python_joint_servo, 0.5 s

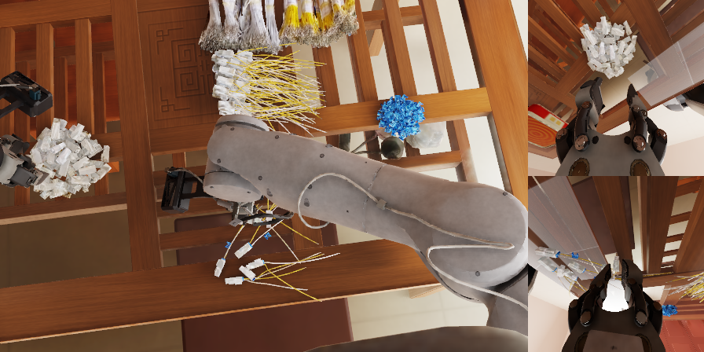R joints -4 -96 -22 -50 -5 -15 67, 439 45 18, 0 0 -100, 97 -23 0, 18. L joints 13 -34 -15 -73 13 -24 -70, 504 365 133, 16 -14 -98, -65 -76 0, 40. Camera 193 41 979, 29 -3 -96, -12 -99 0
right.servo_j([-0.073, -1.683, -0.388, -0.871, -0.088, -0.263, 1.162])
right.gripper.move(0.018)
left.servo_j([0.228, -0.600, -0.265, -1.282, 0.219, -0.424, -1.215])
left.gripper.move(0.040)

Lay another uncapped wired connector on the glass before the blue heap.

right.servo_j([-0.081, -1.689, -0.393, -0.858, -0.093, -0.270, 1.156])
right.gripper.move(0.000)
